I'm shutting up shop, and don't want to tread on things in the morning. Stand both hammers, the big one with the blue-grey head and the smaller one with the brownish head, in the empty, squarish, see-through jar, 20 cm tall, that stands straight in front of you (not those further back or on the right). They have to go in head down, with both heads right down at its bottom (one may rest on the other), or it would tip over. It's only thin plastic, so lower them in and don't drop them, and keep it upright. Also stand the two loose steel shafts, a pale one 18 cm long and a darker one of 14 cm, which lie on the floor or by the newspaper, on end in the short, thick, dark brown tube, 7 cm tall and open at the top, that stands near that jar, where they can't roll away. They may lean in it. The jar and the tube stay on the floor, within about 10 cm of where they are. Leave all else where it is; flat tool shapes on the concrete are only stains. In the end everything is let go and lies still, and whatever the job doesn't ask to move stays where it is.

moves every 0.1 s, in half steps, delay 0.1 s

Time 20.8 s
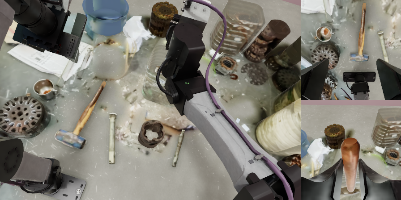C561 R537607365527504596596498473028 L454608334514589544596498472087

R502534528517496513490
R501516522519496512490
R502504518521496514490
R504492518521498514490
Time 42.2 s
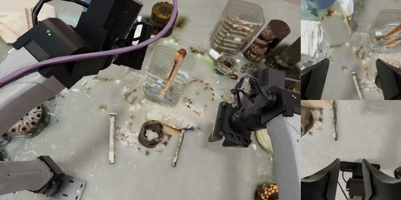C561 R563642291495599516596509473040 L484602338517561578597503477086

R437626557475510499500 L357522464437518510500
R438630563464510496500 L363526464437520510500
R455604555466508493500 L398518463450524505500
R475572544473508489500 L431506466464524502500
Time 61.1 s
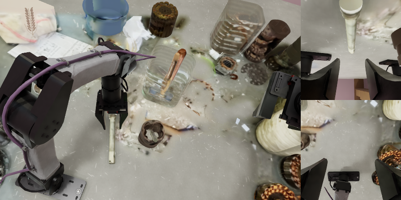C561 R588605297514588545596499471087 L488665306504595468600499508046

L498568490491498506500
L499556494495498503500
L501542496
L499538494
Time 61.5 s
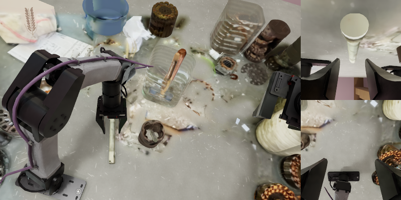C561 R588605297514588545596499471087 L488673306503594467600500508046

L498536492495498503500
L498536490493498506500
L495532489493498506500
L495526489493498506500
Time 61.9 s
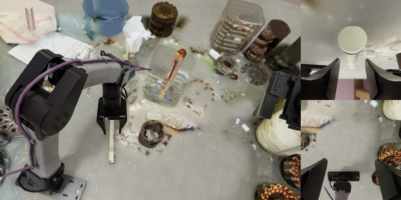C561 R588605297514588545596499471087 L488676306504595468600499508046

L495520487491498506460
L495516487491498506460
L495516485491498506471
L495514487491498506479
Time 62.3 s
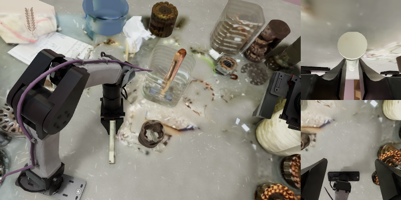C561 R588605297514588545596499471087 L488677306504595468600499508021

L495514485491498506479
L495514485491498506479
L494500483491498504490
L495484479489498505490
L495452477488498503490
L496420474486498503490
L499388476503508493490
L502366479521516483490
L505368476537526471490
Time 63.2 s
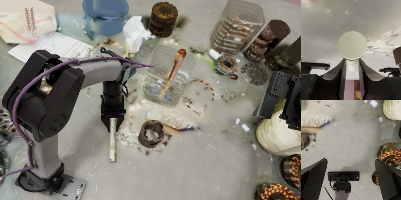C561 R588605297514588545596499471087 L490668307507596474600494506021

L505382476546532467490
L510404479550536467490
L512420481552538466490
L523426495558542465490
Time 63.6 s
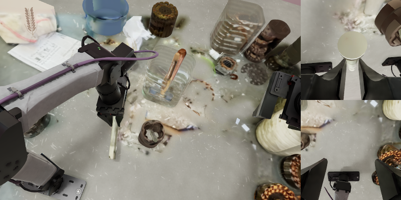C561 R588605297514588545596499471087 L491650304523597499596477486021

L537422508564544464490
L547418516568546463490
L554414523571548462490
L559410528573548461490
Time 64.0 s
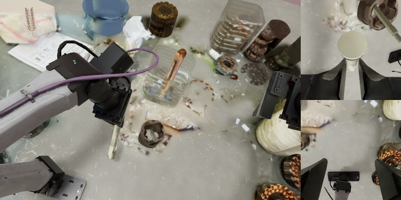C561 R588605297514588545596499471087 L495639302542589518585469457021

L565406533577548461490
L571400534579548458490
L575394535582548455490
L583388533584548453490
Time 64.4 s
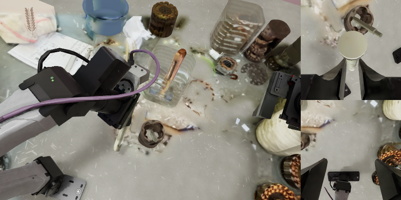C561 R588605297514588545596499471087 L501631301559575529566475429021

L590384529585550451490
L594390529581548448490
L594394529576544445490
L580402530563534449490
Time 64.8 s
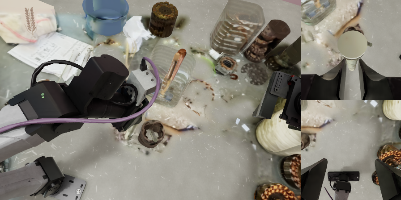C561 R588605297514588545596499471087 L509626302575558531545489411021

L569404526555526451490
L555402525544518456490
L545406521537512461490
L537408519531508465490
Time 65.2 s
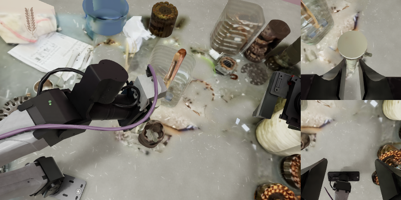C561 R588605297514588545596499471087 L514625303582549529536495407021

L532412517530506467490
L530416516526506470490
L528418516526504470490
L528420516526504470490
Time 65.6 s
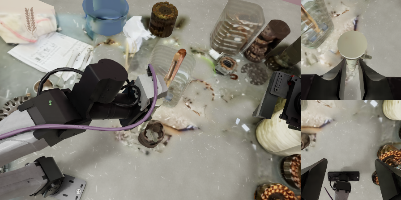C561 R588605297514588545596499471087 L515624303583547529535496406021

L528420516526504470490
L526420517526504470490
L526420517525504472490
L526418517524504470490
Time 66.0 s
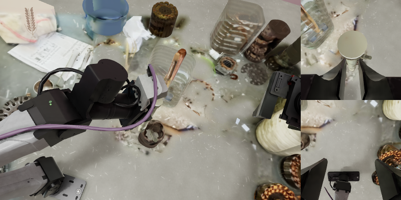C561 R588605297514588545596499471087 L515624303583547529535496406021

L526418517524504470490
L533422521526504470490
L540424526526502468490
L559432534529502463490
L573440541532502460490
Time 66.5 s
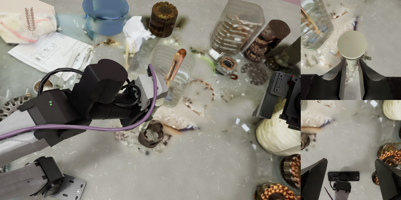C561 R588605297514588545596499471087 L516624304584545529534497406021

L570456540530502461490
L560462538529500463490
L547458535529498463490
L542456532529498463490
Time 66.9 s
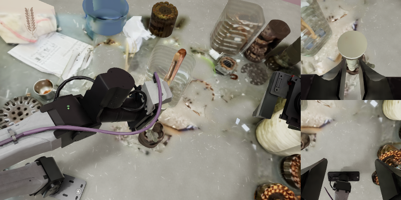C561 R588605297514588545596499471087 L521633305586543528532498405021

L535456529527498465490
L529462529526498468490
L520478524523496473490
L511494522520496477490
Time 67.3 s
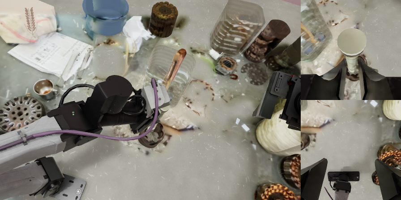C561 R588605297514588545596499471087 L522636306588537529531499405021

L513494522520496477490
L513504520516498480490
L512508518512498481490
L512516516509498486490
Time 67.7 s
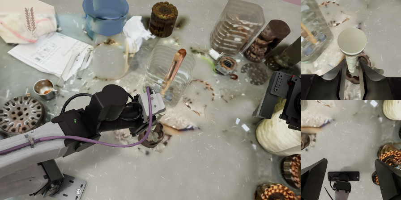C561 R588605297514588545596499471087 L523640306590530531532503405021

L509518514506498490490
L507520513505498495490
L495544507498496502490
L488570503494496511490
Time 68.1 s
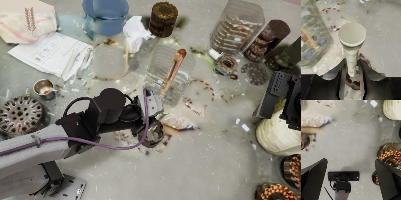C561 R588605297514588545596499471087 L524640307592525531531504405021

L481592498488496519490
L474614493483496526490
L472608494483494526490
L470602494484494528490
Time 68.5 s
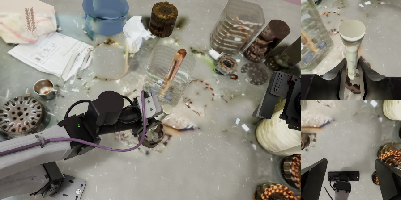C561 R588605297514588545596499471087 L525641307593521531531504405021

L468602493482494531490
L468602493480494531490
L467602491480494531490
L467600491480494531490
